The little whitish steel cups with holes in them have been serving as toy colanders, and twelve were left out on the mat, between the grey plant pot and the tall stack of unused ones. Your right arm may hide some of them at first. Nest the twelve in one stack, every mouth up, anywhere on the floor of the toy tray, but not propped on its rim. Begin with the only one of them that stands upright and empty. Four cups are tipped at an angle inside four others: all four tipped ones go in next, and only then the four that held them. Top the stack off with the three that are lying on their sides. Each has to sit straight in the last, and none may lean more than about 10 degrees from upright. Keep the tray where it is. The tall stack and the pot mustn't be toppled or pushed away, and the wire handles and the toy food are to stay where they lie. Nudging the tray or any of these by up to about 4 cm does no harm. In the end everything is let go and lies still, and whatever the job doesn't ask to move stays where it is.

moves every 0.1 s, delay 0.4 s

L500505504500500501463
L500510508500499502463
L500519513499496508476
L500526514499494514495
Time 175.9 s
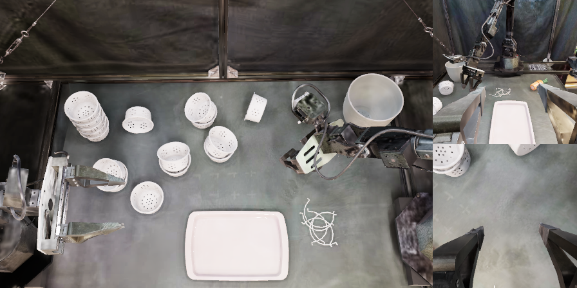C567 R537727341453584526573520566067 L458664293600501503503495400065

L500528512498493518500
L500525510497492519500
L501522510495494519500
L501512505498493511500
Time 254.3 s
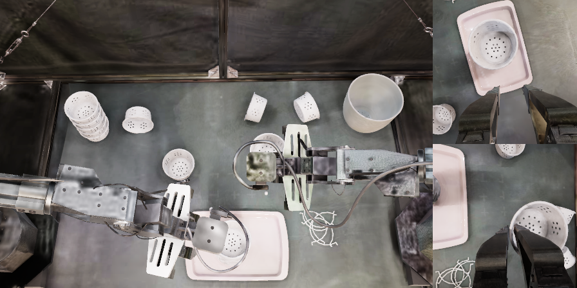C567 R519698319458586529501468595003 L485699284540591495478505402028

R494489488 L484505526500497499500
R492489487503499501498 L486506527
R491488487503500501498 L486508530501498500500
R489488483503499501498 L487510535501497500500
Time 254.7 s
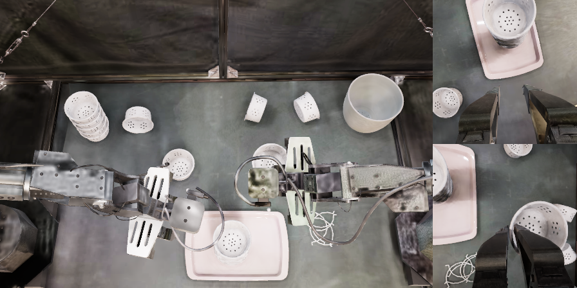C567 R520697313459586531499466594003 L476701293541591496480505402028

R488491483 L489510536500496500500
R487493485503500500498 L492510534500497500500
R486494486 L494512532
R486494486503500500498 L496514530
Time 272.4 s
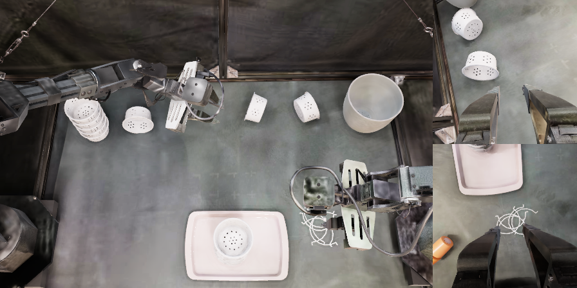C567 R545702297468595503508500600026 L497715359575566492470523408028

L505515507
L506513504497500499500
L506512502
L507511502
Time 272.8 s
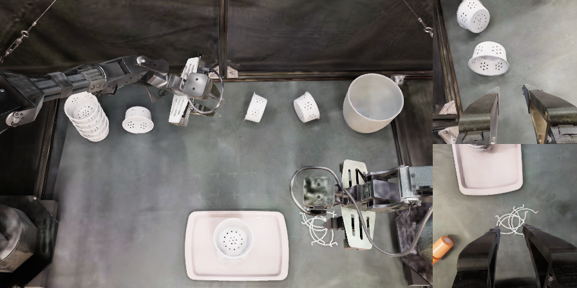C567 R545702297468595503508500600026 L498721365576564492470524408028

L505510501
L506509499
L507509498
L509509496
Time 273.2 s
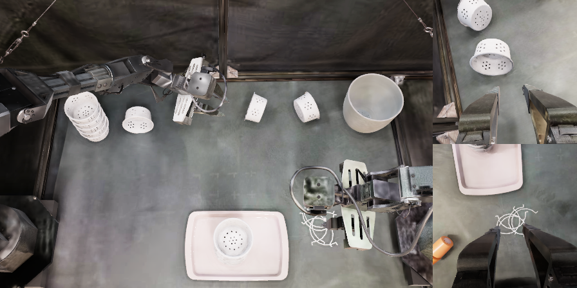C567 R545702297468595503508500600026 L500724367577564491470524408028

L507507495
L506506494
L504506495
L503506496
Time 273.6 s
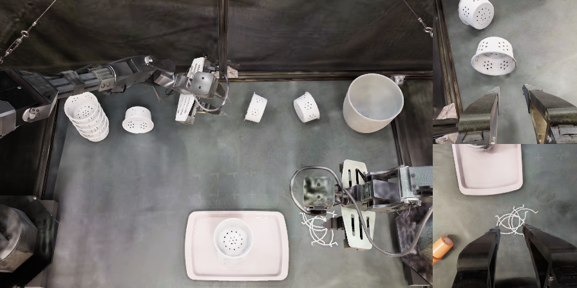C567 R545702297468595503508500600026 L501725368577563492470524407028

L503505495
L503505495
L503504496
L502502497
hold
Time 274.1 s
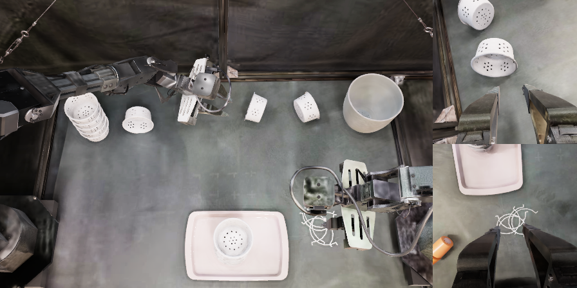C567 R545702297468595503508500600026 L502726368577563492470524407028

hold
hold
hold
L506503498
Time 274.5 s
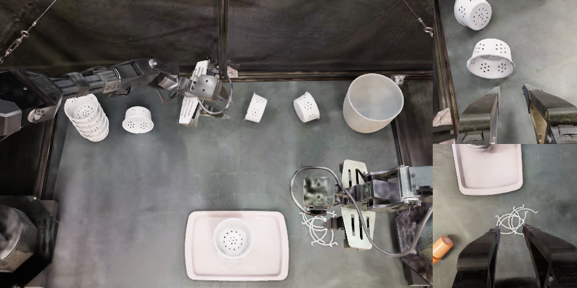C567 R545702297468595503508500600026 L503727367577563491470523407028

L512506496500500499500
L518509494500500498500
L521509493
L522509494500500498500
L522509495
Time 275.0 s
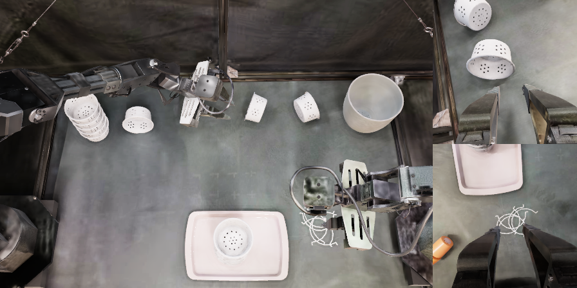C567 R545702297468595503508500600026 L504727367577563490470522407028

L518507497
L513505498
L507502500
L503501501
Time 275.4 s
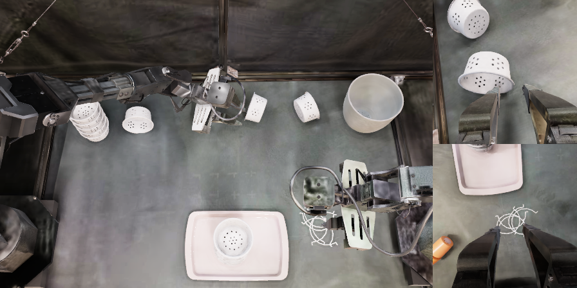C567 R545702297468595503508500600026 L511731364578562490471521407028

L500500502501499500494
L500499502501500500494
L500499501501500500475
L500499500501500500478
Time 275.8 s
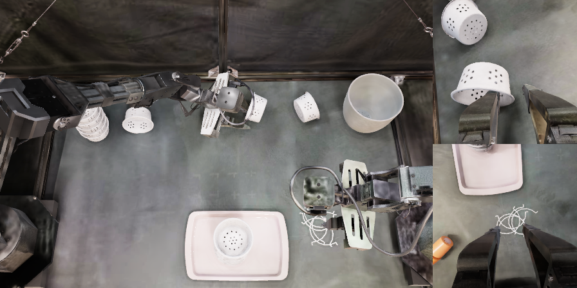C567 R545702297468595503508500600026 L515733363578561490471522407028

L500499500500500500491
hold
hold
hold
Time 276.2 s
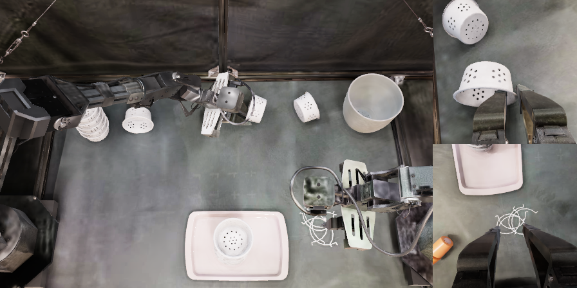C567 R545702297468595503508500600026 L515733364578561490471522407006

L502491501
L504483502
L501476501
L498467498503501500499
L490460490507502503499
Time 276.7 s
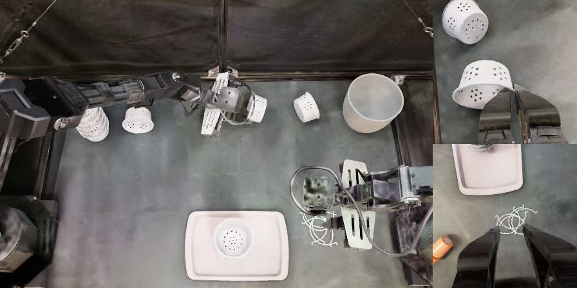C567 R545702297468595503508500600026 L515733364578561490471522407002

L483460480509503507499
L480464476513504511499
L480469476515504514499
L480473477516505515499
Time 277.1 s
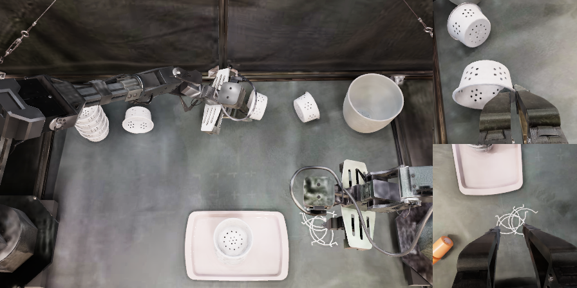C567 R545702297468595503508500600026 L514728363577563490471521407002

L481475477517505515499
L481476479517505515499
L481476478517505516499
L483476477517506516499
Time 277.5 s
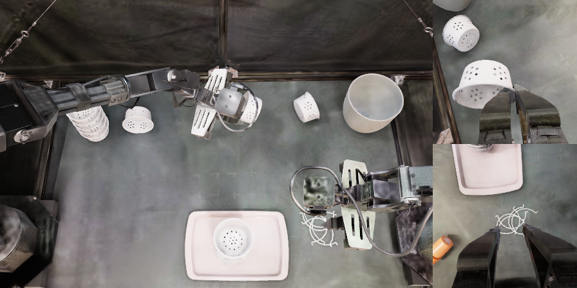C567 R545702297468595503508500600026 L509718355567575496464527411002

L483477477518506516499
L485475477518506515499
L487474478517505515499
L490472478517504515499
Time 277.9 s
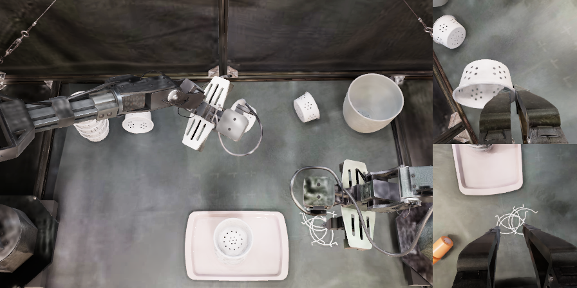C567 R545702297468595503508500600026 L503711346550586506453533418002

L491471478517504514499
L492472477517505514499
L493472476516505514499
L494473476516504514499
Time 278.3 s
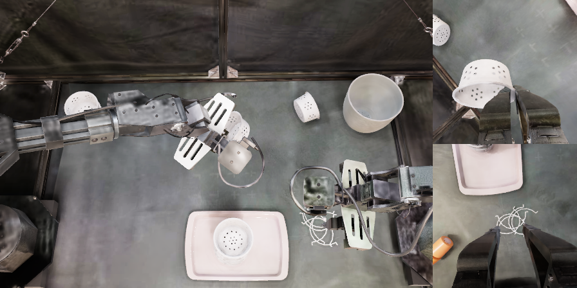C567 R545702297468595503508500600026 L497705337532593520441536428002

L495475477516504515499
L497479476516504516499
L498482475516504516499
L499483476515503515499
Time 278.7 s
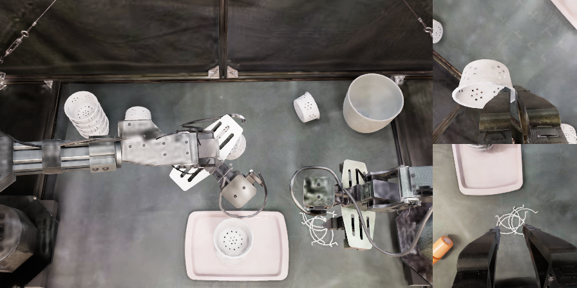C567 R545702297468595503508500600026 L494697327516592535430535438002

L501484477515503515499
L501486479514503514499
L503486479514504514499
L504488480512503512499
